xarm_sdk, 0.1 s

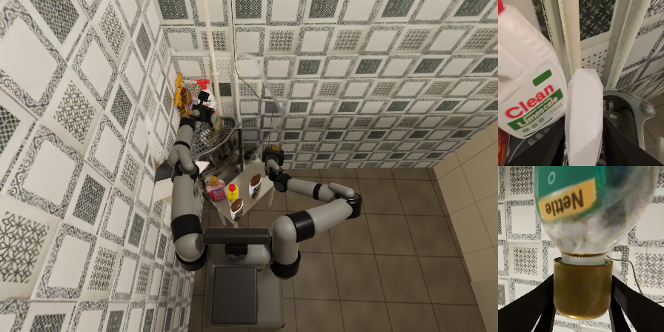R 514 -161 154, 90 -23 -37, 25 97 -1, 40. L 713 167 203, 75 -37 -55, -43 -90 1, 30. Camera -158 -35 1229, 47 0 -88, 0 -100 0
right.set_servo_cartesian([514.2, -160.9, 154.4, -179.0, 68.4, 166.6])
right.set_gripper_position(375)
left.set_servo_cartesian([712.7, 167.3, 202.8, 179.2, -56.7, -25.2])
left.set_gripper_position(281)

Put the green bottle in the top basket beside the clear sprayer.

right.set_servo_cartesian([517.8, -151.6, 158.6, -179.8, 67.7, 167.8])
right.set_gripper_position(0)
left.set_servo_cartesian([712.7, 167.5, 200.6, 179.3, -56.4, -24.9])
left.set_gripper_position(0)
